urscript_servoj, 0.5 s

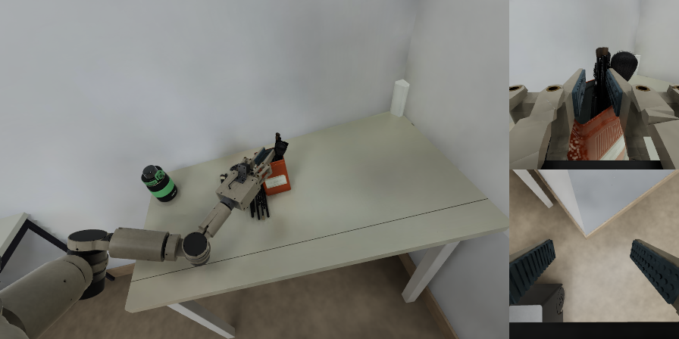R joints 117 -88 68 83 -11 -59 -154, 449 -434 -203, 41 -2 -91, -1 -100 2, 76. L joints 19 56 -4 -90 53 61 -113, 701 345 157, 100 -7 -2, -7 -100 -3, 23. Base. Head 32 50. Camera 297 22 624, 51 49 -70, 47 -84 -25
servoj([2.0482, -1.5413, 1.1848, 1.4430, -0.1867, -1.0348, -2.6836]) # right
rq_move(0) # right
servoj([0.3382, 0.9715, -0.0675, -1.5732, 0.9276, 1.0618, -1.9725]) # left
rq_move(177) # left
set_base([0.000, 0.000, 0.0000])
set_head([0.5588, 0.8699])

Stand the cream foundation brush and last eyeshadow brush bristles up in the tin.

servoj([0.4153, 0.9333, -0.0961, -1.7701, 0.8630, 1.1911, -1.8335]) # left
rq_move(39) # left
set_base([0.000, 0.000, -0.0011])
set_head([0.5572, 0.8701])
